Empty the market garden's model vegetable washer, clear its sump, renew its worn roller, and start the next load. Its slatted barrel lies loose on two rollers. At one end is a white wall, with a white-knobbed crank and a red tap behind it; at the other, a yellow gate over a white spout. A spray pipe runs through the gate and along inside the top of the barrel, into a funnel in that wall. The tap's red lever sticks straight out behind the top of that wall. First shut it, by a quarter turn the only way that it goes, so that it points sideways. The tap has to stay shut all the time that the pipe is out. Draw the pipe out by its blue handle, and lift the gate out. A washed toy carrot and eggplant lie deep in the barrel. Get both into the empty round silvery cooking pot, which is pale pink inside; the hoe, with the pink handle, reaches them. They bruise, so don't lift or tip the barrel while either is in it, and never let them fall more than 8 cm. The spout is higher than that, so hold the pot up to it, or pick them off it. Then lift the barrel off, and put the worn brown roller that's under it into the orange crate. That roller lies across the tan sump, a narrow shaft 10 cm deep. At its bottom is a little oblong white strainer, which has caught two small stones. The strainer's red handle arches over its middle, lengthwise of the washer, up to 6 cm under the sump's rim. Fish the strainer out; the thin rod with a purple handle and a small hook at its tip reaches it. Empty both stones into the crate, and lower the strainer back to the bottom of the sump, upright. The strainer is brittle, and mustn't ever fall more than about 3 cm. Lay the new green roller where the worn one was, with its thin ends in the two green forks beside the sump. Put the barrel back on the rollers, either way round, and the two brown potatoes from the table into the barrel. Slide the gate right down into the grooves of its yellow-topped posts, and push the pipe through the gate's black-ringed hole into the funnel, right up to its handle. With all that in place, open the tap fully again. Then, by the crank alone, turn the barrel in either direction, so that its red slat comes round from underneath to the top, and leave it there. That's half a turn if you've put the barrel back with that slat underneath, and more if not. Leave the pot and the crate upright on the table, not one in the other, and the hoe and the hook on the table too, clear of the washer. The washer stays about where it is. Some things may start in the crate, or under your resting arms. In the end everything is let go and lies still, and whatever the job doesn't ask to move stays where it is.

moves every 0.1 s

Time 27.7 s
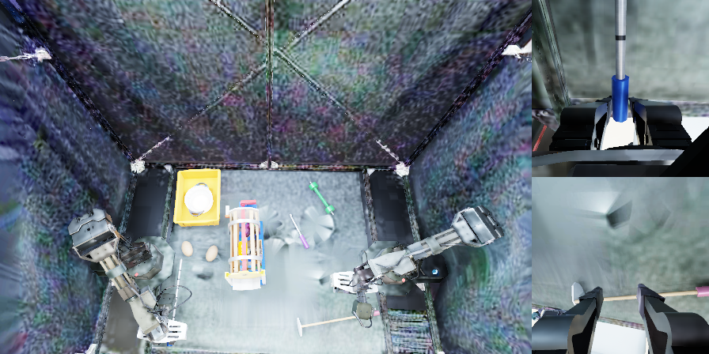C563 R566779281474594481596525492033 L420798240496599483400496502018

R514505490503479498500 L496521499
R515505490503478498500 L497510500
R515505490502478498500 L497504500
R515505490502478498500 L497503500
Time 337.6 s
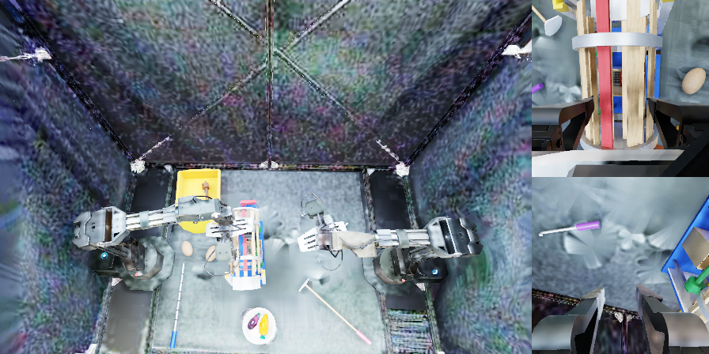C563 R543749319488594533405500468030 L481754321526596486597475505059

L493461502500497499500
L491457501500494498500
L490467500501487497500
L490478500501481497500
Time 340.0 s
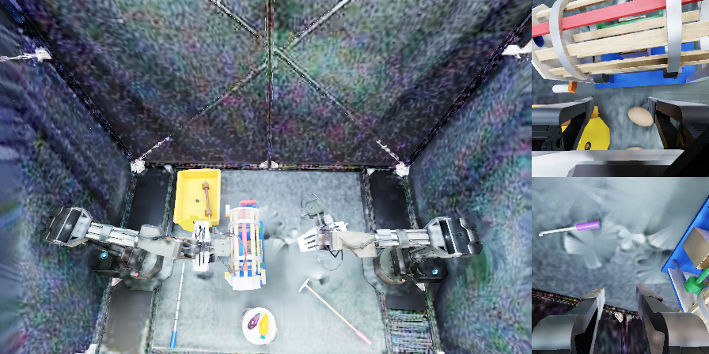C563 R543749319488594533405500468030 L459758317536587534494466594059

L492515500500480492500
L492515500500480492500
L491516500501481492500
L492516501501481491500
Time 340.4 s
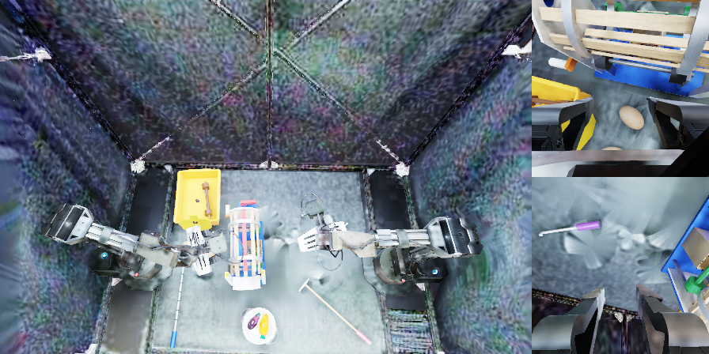C563 R543749319488594533405500468030 L456764316534584542466470589059

L491517501501481491500
L491517501501481491500
L491518502501481491500
L491519502502481491500
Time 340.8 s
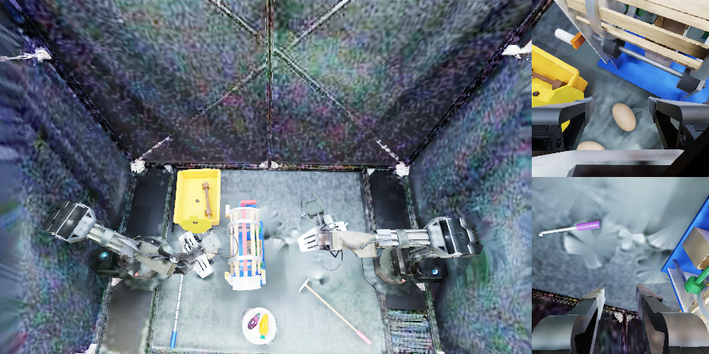C563 R543749319488594533405500468030 L453770316533581549441477577059

L491520502502481491500
L491520502503481491500
L492520503503481491500
L492520503503481491500
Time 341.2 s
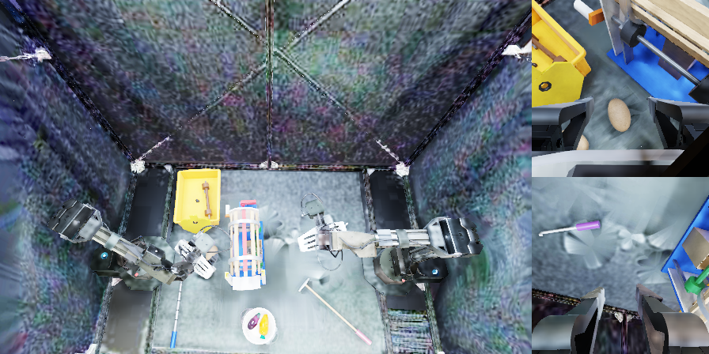C563 R543749319488594533405500468030 L450777315529577557421486559059

L493521503504482491500
L492522503504482491500
L494523502504485493500
L495523502504488495500
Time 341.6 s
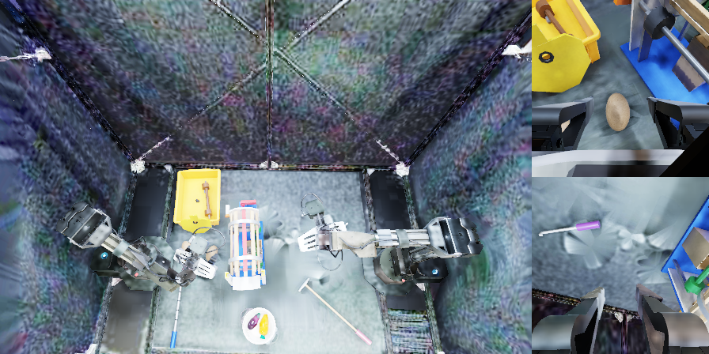C563 R543749319488594533405500468030 L448785315523573564408495539059

L496520503504491496500
L498515502503494497500
L499512502503498498500
L499511502
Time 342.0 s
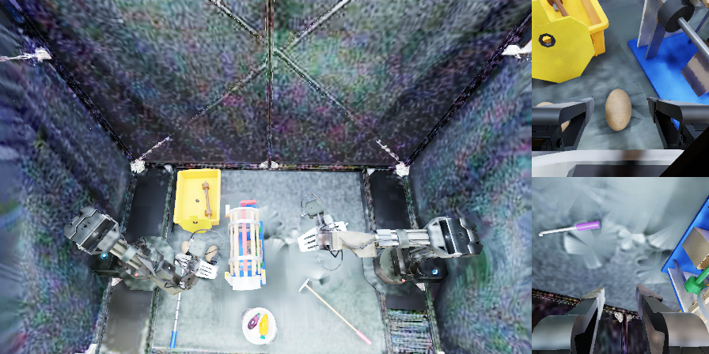C563 R543749319488594533405500468030 L448790315521572567405498532059

L499510502
L500508501
L500507501
L499507502
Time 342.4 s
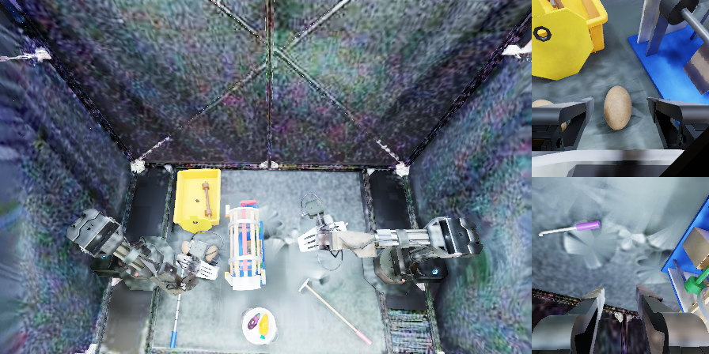C563 R543749319488594533405500468030 L448793315521571567405498532059

L499507502
L499507502
L499504502
L498503502
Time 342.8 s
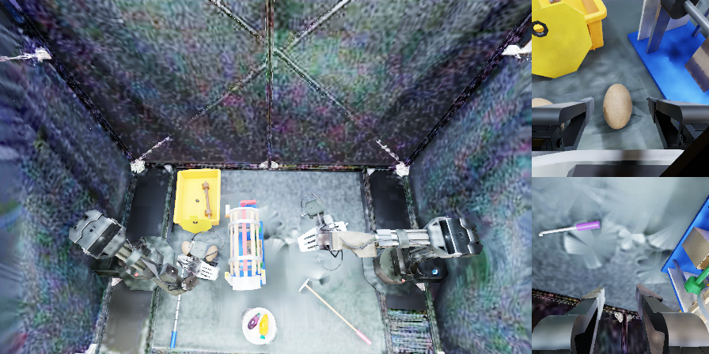C563 R543749319488594533405500468030 L448795315521571567405498532059

L499501502
L498501502
hold
L499500502
L499500502
L499500502
L499500502
L499500502
L499501502
L499501501
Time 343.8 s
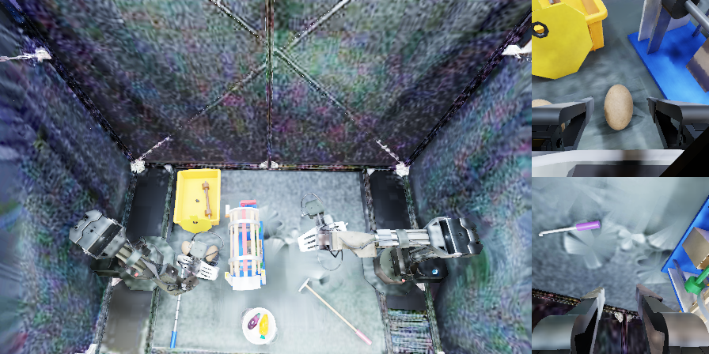C563 R543749319488594533405500468030 L448795315521571567405497533059

hold
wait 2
L499508501500499500506
L499515503500499500506
L499513502
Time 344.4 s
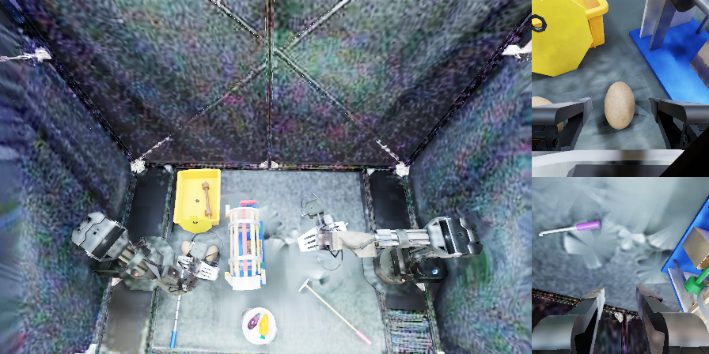C563 R543749319488594533405500468030 L447798316521570568405497532064

L499513502
L499512502
L499512502
L499510502
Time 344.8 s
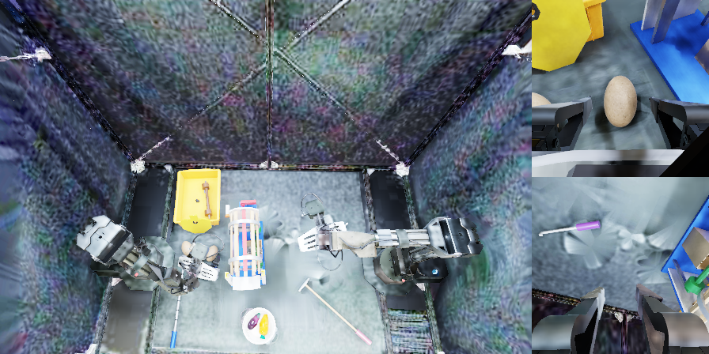C563 R543749319488594533405500468030 L447802316521570568405497533064

L499508501
L499507502
L499507502
L499507502
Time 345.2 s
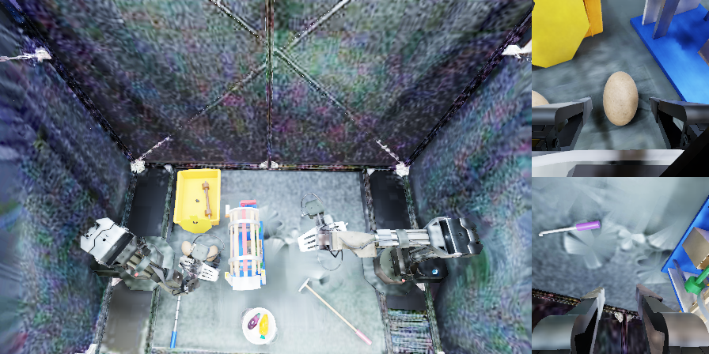C563 R543749319488594533405500468030 L447804316521570568406497533064

L500507502
L500505501
L499503502
L499502502
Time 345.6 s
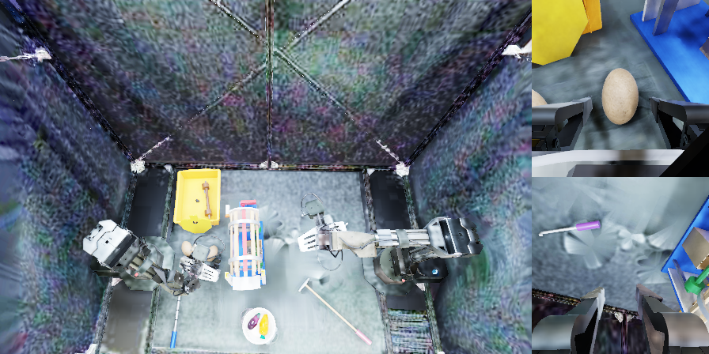C563 R543749319488594533405500468030 L447806315522570568406497533064

L499501502
L499501502
L499500502
L499500502
L499500502
L499500502
L499500502
L499500502
L499500502
L499500502
hold
L499500502
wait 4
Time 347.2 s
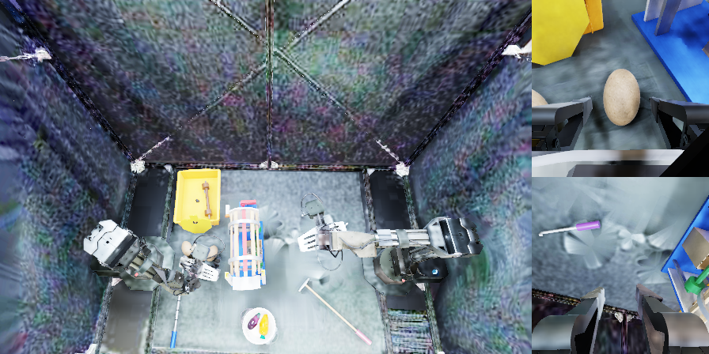C563 R543749319488594533405500468030 L447806316521571568405497532064

hold
hold
L501499500500500500460
L502499500500500500460
L502499500500500500460
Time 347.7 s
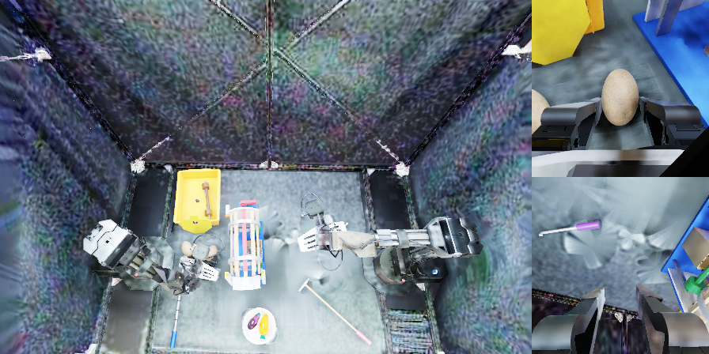C563 R543749319488594533405500468030 L447806316521571568405497532040

L502499499500501500461
L502499499500501500461
L502499499500501500461
L502499499
L502499499
hold
L502499499
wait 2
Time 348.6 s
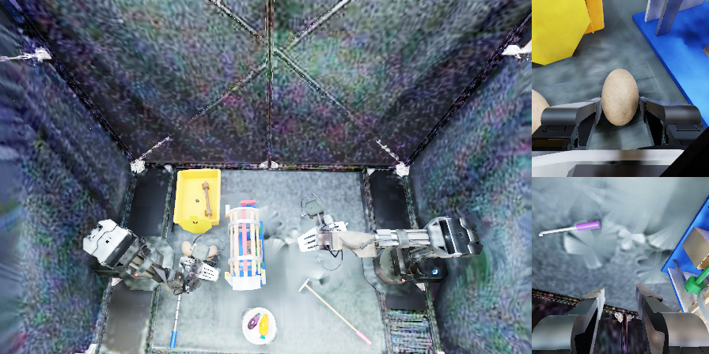C563 R543749319488594533405500468030 L447806316521571568405497532040

L502499499
hold
hold
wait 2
L501488500
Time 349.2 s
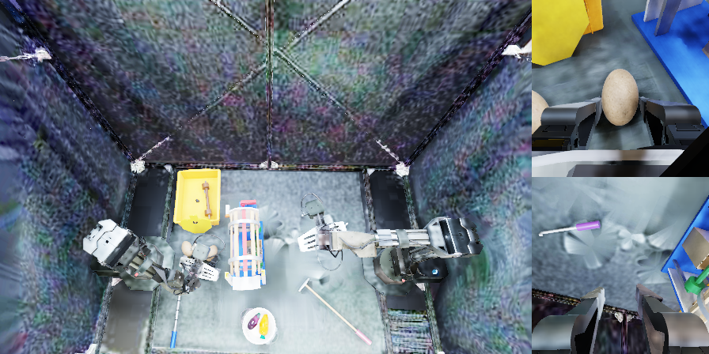C563 R543749319488594533405500468030 L447806316521571567406497533040

L500477500
L500466493501499499490
L499460486
L501460468502498499490
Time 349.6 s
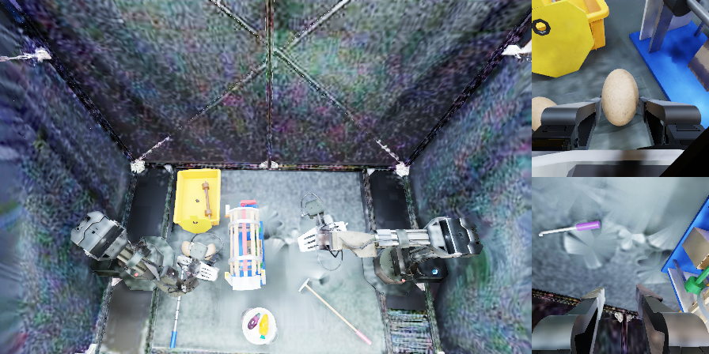C563 R543749319488594533405500468030 L447794314520570569405497531040

L503462454503496498490
L505470452503495499490
L505477457503495500490
L506480461503494500490
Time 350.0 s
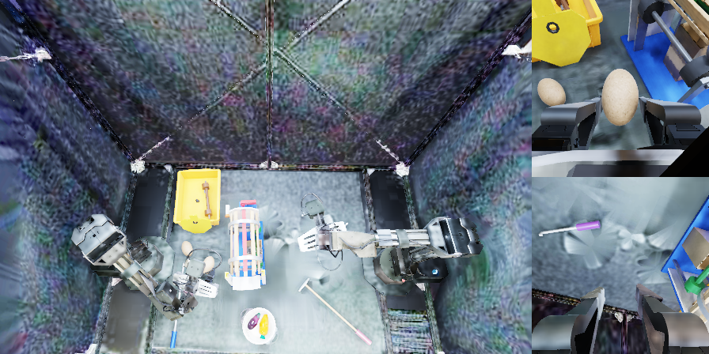C563 R543749319488594533405500468030 L449783299517567572403497526040

L507481461503494500490
L508481460502493500490
L509482461502493500490
L506488474501495500490
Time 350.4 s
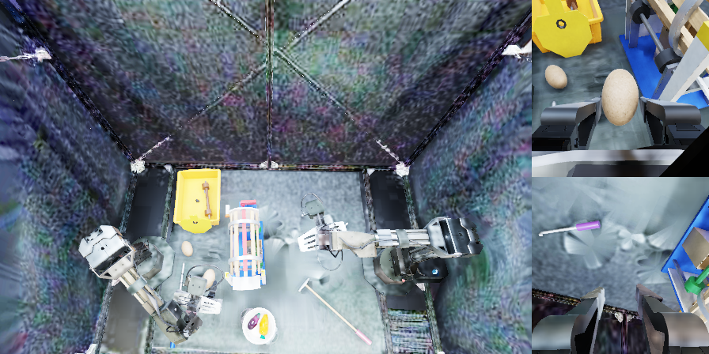C563 R543749319488594533405500468030 L452777287511565575402496518040

L509488474501496500490
L513486470502495499490
L515484466502494499490
L519483466502494499490
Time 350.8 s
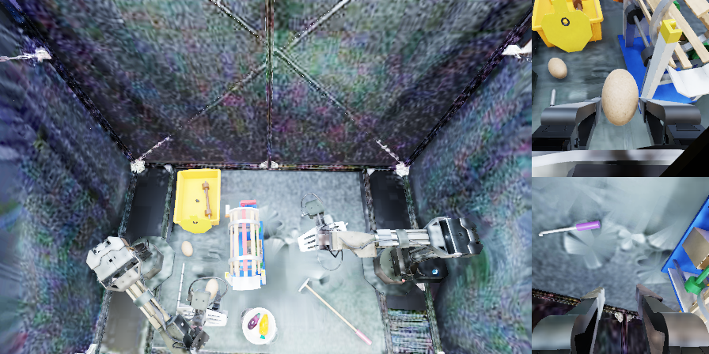C563 R543749319488594533405500468030 L457772277506563577401497510040

L523483468502494499490
L522485474501495500490
L527487478501495499490
L533488482501494499490
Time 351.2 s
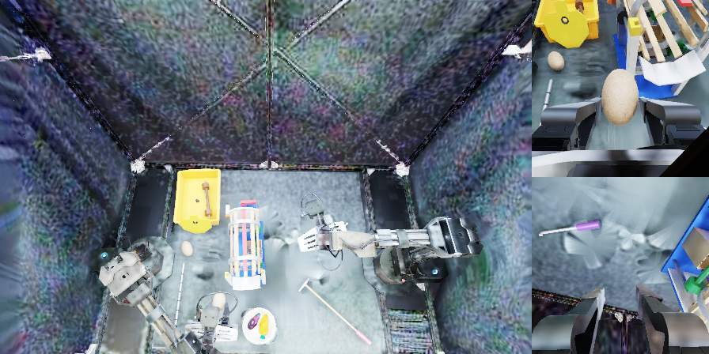C563 R543749319488594533405500468030 L466767268501562579400496505040

L530491487501494499490
L533492492501494498490
L537493493501494498490
L531494496500495498490
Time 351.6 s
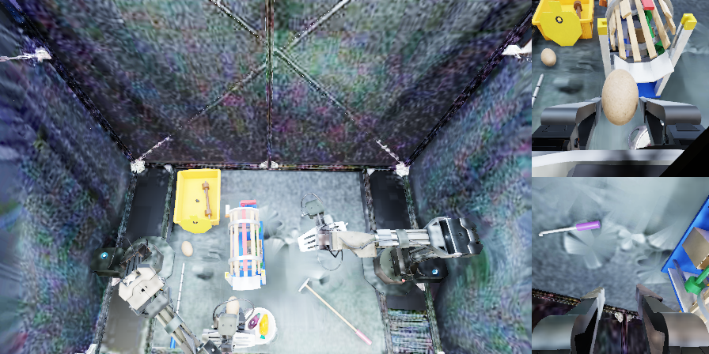C563 R543749319488594533405500468030 L477765264496560580400496498040

L529497504501494498490
L528499508501494498490
L521499507501496498490
L512501512
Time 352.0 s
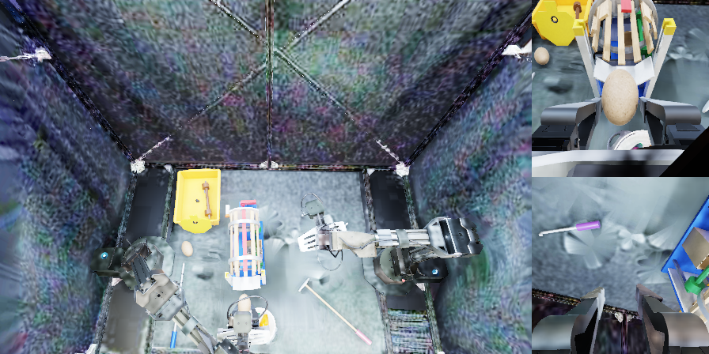C563 R543749319488594533405500468030 L485766267491559580400497491040

L505502514
L502504516
L501499515
L500496512498499497490
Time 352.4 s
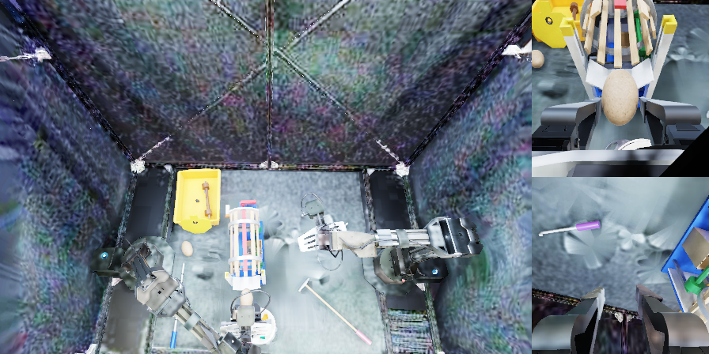C563 R543749319488594533405500468030 L486770271491558581400496492040

L499495510498499497490
L499495509
L499494507
L499494506
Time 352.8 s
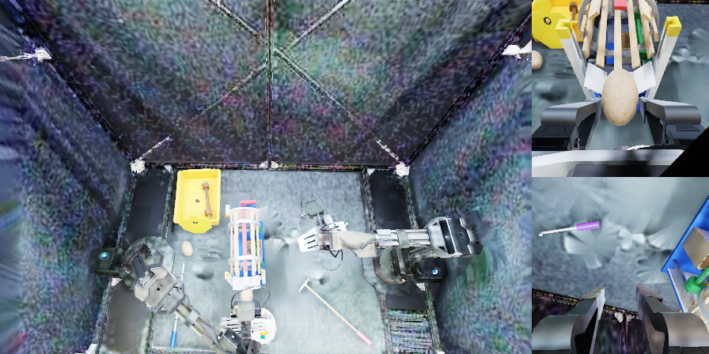C563 R543749319488594533405500468030 L486771274491559581400496492040

L500495507
L499494507
L500494506499499497490
L500493504
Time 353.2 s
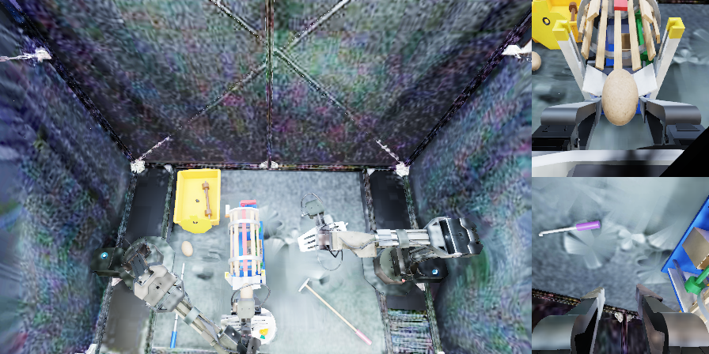C563 R543749319488594533405500468030 L486772276491559581400496492040

L500492502
L500492501
L500492501
L500494501
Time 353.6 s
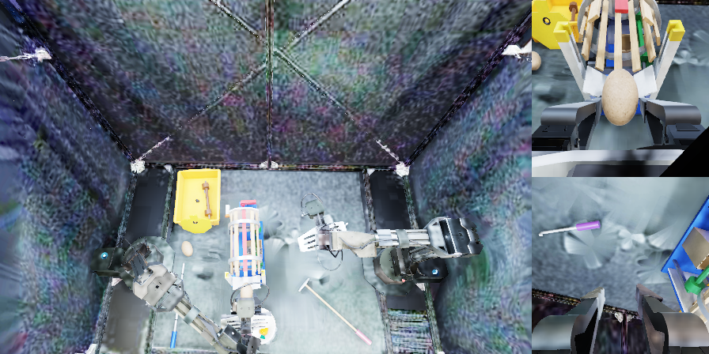C563 R543749319488594533405500468030 L486771276491559580400496491040

L500494501
L500495501
L500494500
L500495501
L500495501
L500496501
L500496501
L500497500
L500496501
L500497501
L501496500
L500497500
L500496501
L500496500
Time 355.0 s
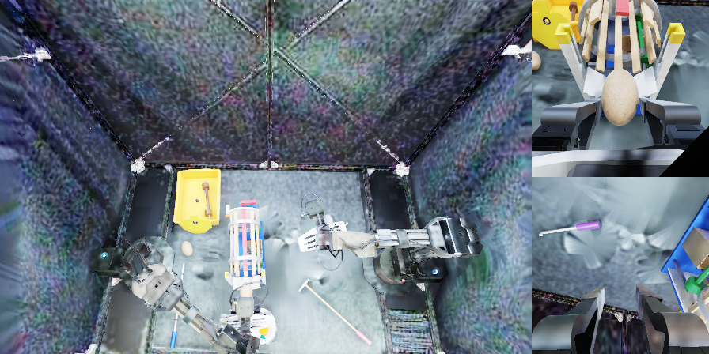C563 R543749319488594533405500468030 L486771276491559580400497491040

L501496500
L500497500
L500497500
L500497500
L500496500
L500497500
L500498509
L499501517
L499502524
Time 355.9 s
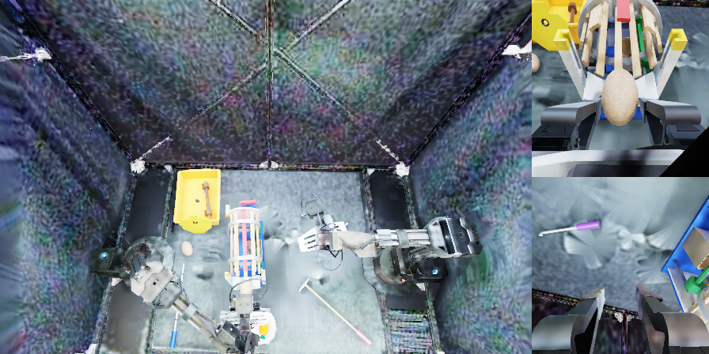C563 R543749319488594533405500468030 L486771279492559580400498491040

L498503527499500500490
L498502527
L498502527
L499501518
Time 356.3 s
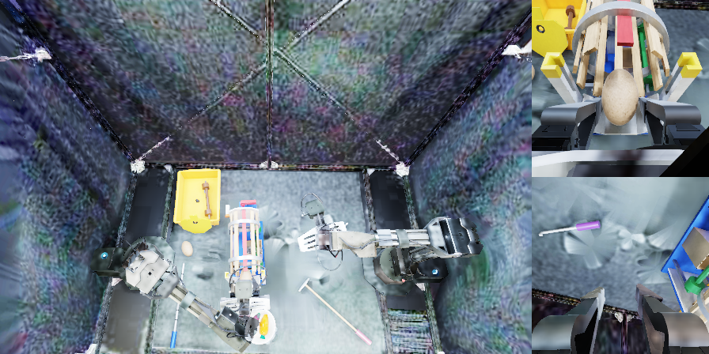C563 R543749319488594533405500468030 L485771288492560579400498491040

L499502516
L499502514
L499501514
L499501512
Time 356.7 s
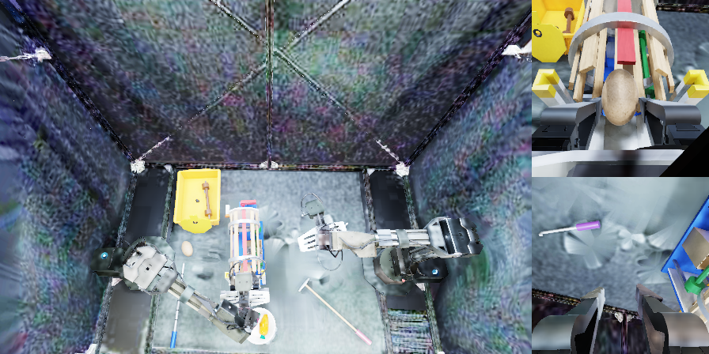C563 R543749319488594533405500468030 L485771293492560579400498491040

L500501510
L499501509
L500502508
L499502508
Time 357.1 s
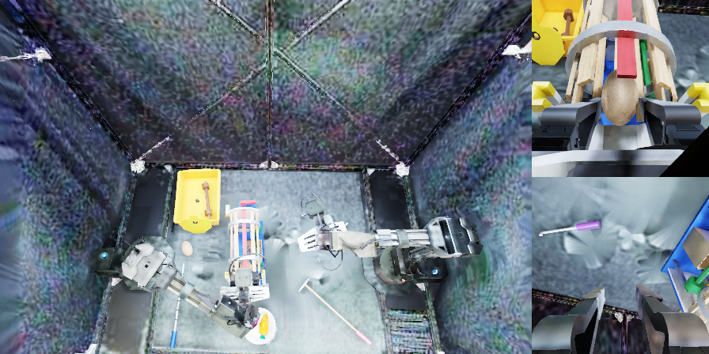C563 R543749319488594533405500468030 L485772296492560579400499491040

L499502507
L500501507
L500501506
L500501505
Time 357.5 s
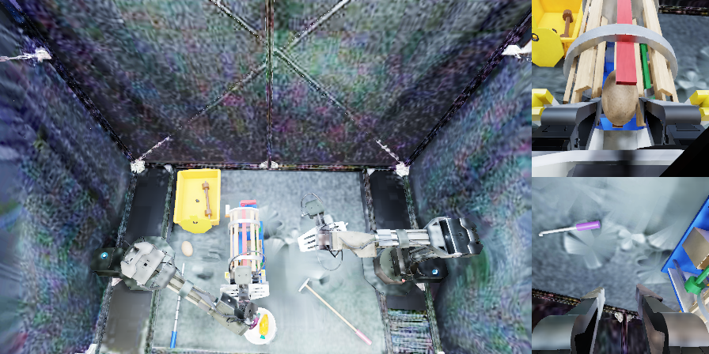C563 R543749319488594533405500468030 L484772297492561579400499491040

L500501504
L500501503
L500501502
L499502502
